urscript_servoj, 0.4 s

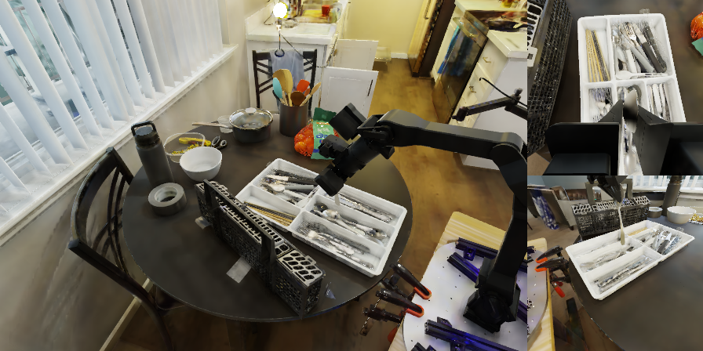R joints 1 102 93 -52 1 0, 443 2 208, 49 -2 -87, 0 -100 2, 4. Camera 191 550 721, 51 -56 -65, -75 -66 -2
servoj([0.0134, 1.7806, 1.6277, -0.9083, 0.0232, -0.0023])
rq_move(245)

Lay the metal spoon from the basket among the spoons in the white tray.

servoj([-0.0349, 1.7262, 1.4934, -0.8268, -0.0186, -0.4396])
rq_move(255)
